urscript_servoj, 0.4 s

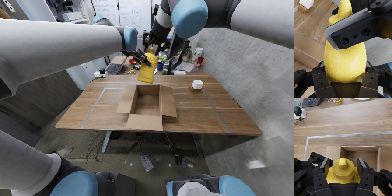R joints -174 -92 90 -116 -74 10, 554 9 441, 43 31 -85, 6 -95 -32, 50. L joints -197 -83 92 -102 -142 40, 507 28 384, -20 -77 -61, -79 -24 57, 54. Camera 32 17 615, 69 3 -72, 2 -100 -2
servoj([-3.0385, -1.6061, 1.5747, -2.0331, -1.2981, 0.1825]) # right
rq_move(106) # right
servoj([-3.4401, -1.4459, 1.6008, -1.7888, -2.4831, 0.6973]) # left
rq_move(94) # left

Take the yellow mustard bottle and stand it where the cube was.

servoj([-3.0462, -1.6219, 1.5576, -1.9985, -1.2936, 0.1756]) # right
rq_move(1) # right
servoj([-3.4401, -1.4459, 1.5996, -1.7878, -2.4831, 0.6973]) # left
rq_move(213) # left
